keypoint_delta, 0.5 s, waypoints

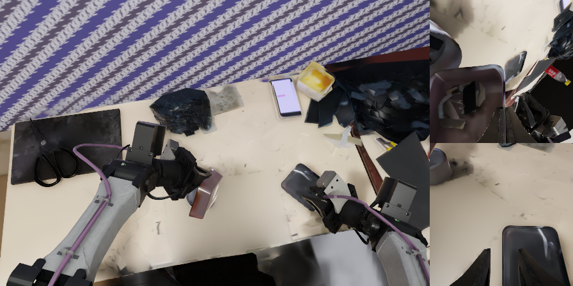R 233 775 205, -62 56 54, 65 -1 76, 22. L -19 735 241, 72 67 19, 45 -66 60, 1. Camera 875, 0 92 40, 100 0 0

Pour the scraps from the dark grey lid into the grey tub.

R500500500497500497503500503 L459531506532447500546442502
